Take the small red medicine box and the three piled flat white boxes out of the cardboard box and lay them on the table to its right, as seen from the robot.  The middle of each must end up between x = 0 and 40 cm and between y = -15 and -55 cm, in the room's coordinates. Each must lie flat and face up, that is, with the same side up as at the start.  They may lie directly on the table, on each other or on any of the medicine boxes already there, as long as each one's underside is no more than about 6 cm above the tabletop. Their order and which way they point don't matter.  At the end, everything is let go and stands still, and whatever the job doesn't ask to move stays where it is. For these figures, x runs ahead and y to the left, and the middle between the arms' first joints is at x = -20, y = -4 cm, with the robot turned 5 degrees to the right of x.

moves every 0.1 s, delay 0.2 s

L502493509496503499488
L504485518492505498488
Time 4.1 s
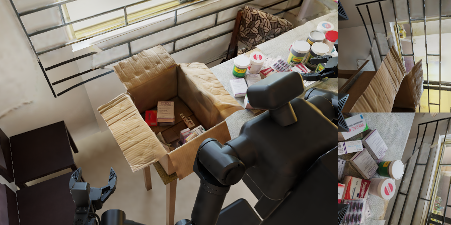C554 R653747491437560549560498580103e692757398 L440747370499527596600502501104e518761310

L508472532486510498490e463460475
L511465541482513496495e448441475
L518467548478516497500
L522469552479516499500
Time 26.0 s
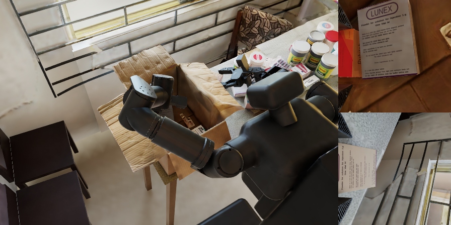C554 R561791516422549540546500589090e662771426 L481799454479597510498510401080e478682383

R496451488503492501500 L501499500500500500486
R494449486503488501500 L503488498500500500485
R494450484502484502500 L505476497500500500485
R499452486501483502500 L509453498501502500490
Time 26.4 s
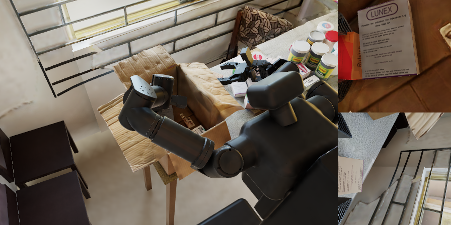C554 R561776510419548533538500593090e664769431 L482798454479597510498510401061e478681382

R503454488501484503500 L513437498502505500490
R504455489500484504500 L517431503504514501490
R505456488499483504500 L517433505505520503490
R502457487500483504500 L517436504505522503490
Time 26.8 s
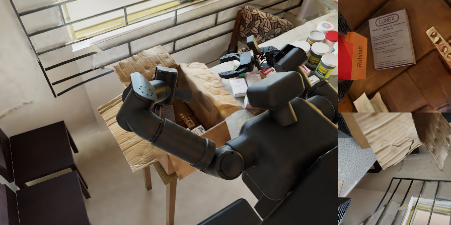C554 R560758502411545510513503599090e668762443 L487781452480597511491509401061e479672375

R499460485500482504500 L517437504505522503490
R493465479500482504500 L518437505505522503490
R488469477500482504500 L519437505505523503490
R482474472501481504500 L527444508503523502490e503492488
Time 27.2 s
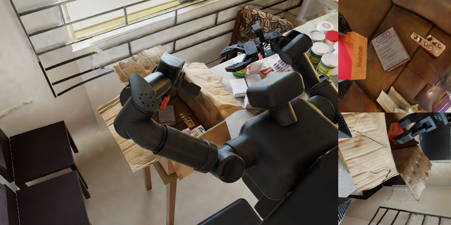C554 R561742494409540485486505599090e669754453 L495757452482596521459512410061e480663364

R479477471501482505500 L535451511502523501490
R474481467501483505500e472499513 L547467514499522499490
R471483465501483505500 L553479516496520499490
R463489465501487504500 L547489514495516499490
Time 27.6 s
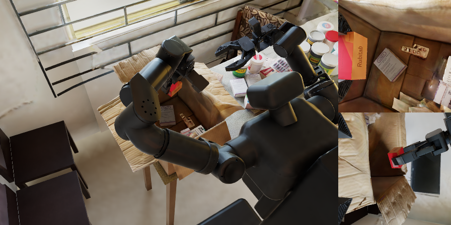C554 R554732482414534462460503592090e663750460 L508737455489595529430513429061e482659361

R457496468500493502500 L538494511496512499490
R460501471500496501500 L526497508497508500490
R465502475 L519498506498506500490
R474502483 L509499503499503500490
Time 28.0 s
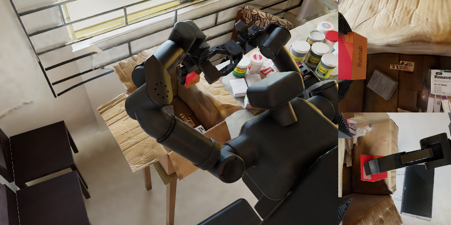C554 R540729469419531449447501585090e651751462 L525732460496597525417511445061e488655372

R481501487 L503500500
R490500494
R496499497
hold
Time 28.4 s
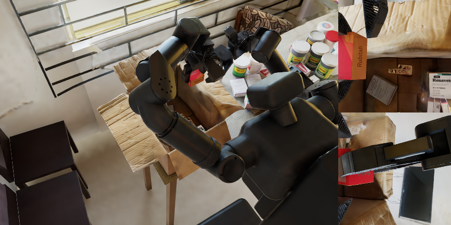C554 R531730462420531448446500584090e644752462 L529732461497597523415510448061e490655375

hold
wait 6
R501499499500500500460
R502499498500500500460
R502499499500500500460
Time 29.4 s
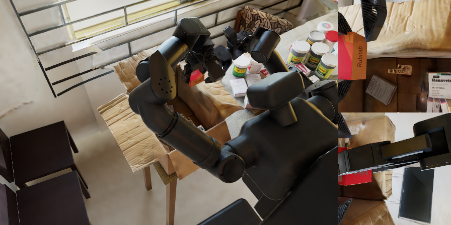C554 R530730462420531448446500584087e643752462 L529732461497597523415510448061e490655375

R502500501500501500472
R501500501500501500484
R501500502500500500486
R501500502500500500486
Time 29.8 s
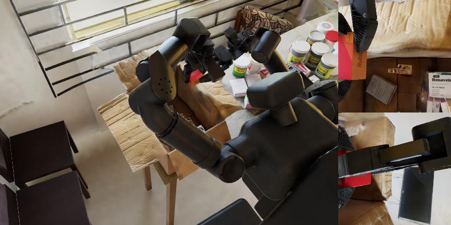C554 R530729461420531448446500584051e643752462 L529732461497597523415510448061e490655375

R501500502500500500486
hold
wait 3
R500501501 L500500500500500500532
R500502501 L500501500500500500532
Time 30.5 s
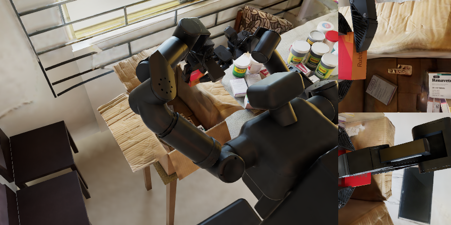C554 R530729461420531448446500584051e643752462 L529731461497597523415510448061e490655375

R500502501 L500492498500500500526
R500502500 L500482496500500500511
R500505500 L499474496
R500508501 L498473496
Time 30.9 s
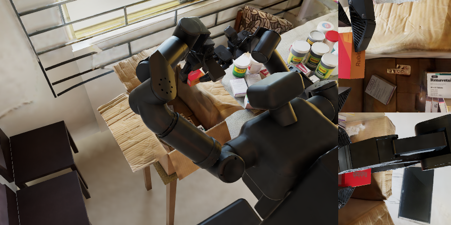C554 R530729462420531449446500584051e643752462 L529730460498597523415510448091e490654375

R511507507 L499477497
R522503512 L499482497
R539500526499502500490 L487492492
R551500535499504500490 L476499487
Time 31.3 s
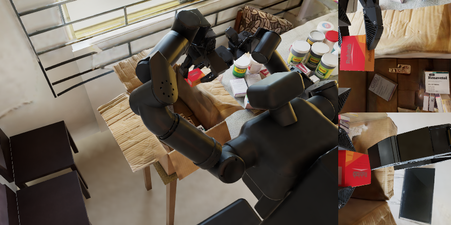C554 R533731463420531448445500584051e647753461 L529720459498597523415510448092e491653372

R556501544499509501490 L463521489496505500500
R555500545499511502490 L457539493493510500500
R555502545498513502490 L458558500490511499500
R555503544498514502490e527506480 L465564503490513499500e487541533
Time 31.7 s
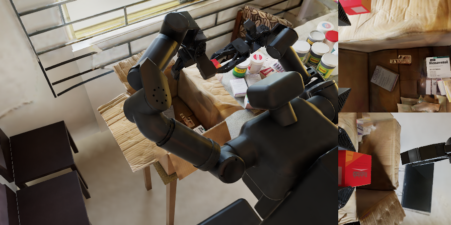C554 R553730478416529454452499588051e660752459 L519723455498598521412508454092e486657370

R555515539499515501490e525511472 L473571504490512501500e492542537
R553525535499517501490 L482574504490511500500
R544544522499517500490 L489574503490510501500
R536557513500518500490 L492574503491509502500
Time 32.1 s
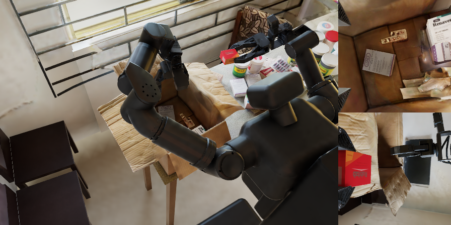C554 R574733496408527472470499596051e672755450 L505747456500600510405503470092e482671380

R528567502499516499490 L497562501493508501500
R525569498499516498490 L499550500494505501500
R523568502498514498490 L500534500496503501500
R524567508497512498490 L501525499497503501500
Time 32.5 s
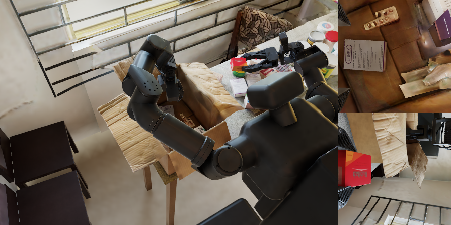C554 R588755502404528496495497600051e678763430 L501773457498600500402498482092e483684393

R519559512497509499490 L500513500
R514551512496505499490 L501506500
R506538506497502499490 L500502500
R501527502
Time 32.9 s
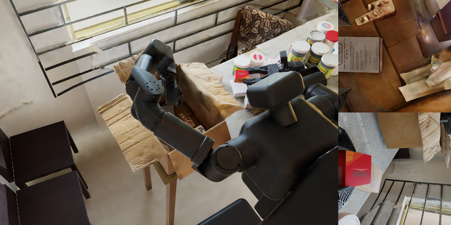C554 R596780506405530510510499600051e678767416 L501781457497600497401496485092e485690396

R498518499
R499513499e492504498
R499506499
hold
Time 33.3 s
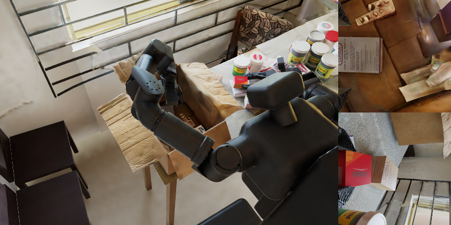C554 R597791507406532510511500599051e676768416 L501781457497600497401496485092e485690397

hold
hold
hold
R500500500500500500520 L501515500500501498500
R501499500500500500520 L502530500500503496500
